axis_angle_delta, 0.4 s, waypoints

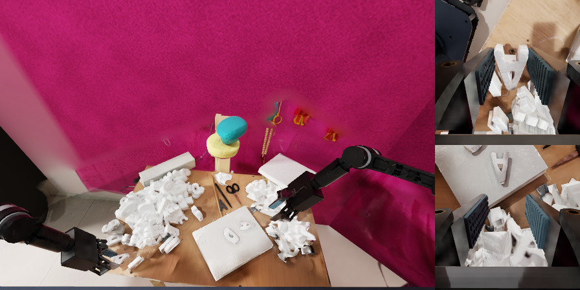R 498 -215 129, 3 44 -90, 100 -7 0, 40. L 357 357 52, 12 -23 -97, 88 47 0, 33. Base. Camera 107 0 838, 73 0 -68, 0 -100 1

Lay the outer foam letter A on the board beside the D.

right position: 0.0 0.0 0.0; rotation: 0.16 -0.61 -0.78 0.2; gripper: 4.2
left position: 0.1 -0.1 1.0; rotation: 0.69 -0.09 -0.72 0.2; gripper: 2.8
base: 0.0 0.0 0.0
